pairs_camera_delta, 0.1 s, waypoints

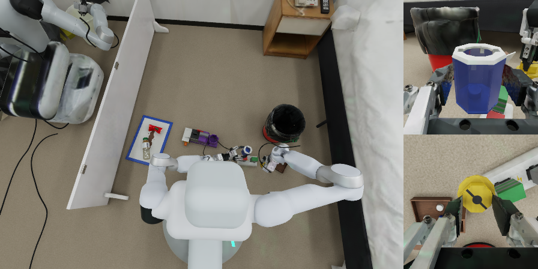R 446 211 1335, 0 34 94, -84 -51 19, 36. L 317 113 1321, 95 -27 17, 31 90 -31, 58. Camera 1491, 0 -32 -95

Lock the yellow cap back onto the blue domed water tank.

R: position x=-36 y=-49 z=-44 rotation rx=+0.7 ry=-1.4 rz=-1.2 grip=-36 | L: position x=-1 y=+1 z=+0 rotation rx=+0.0 ry=-0.2 rz=+0.0 grip=-41
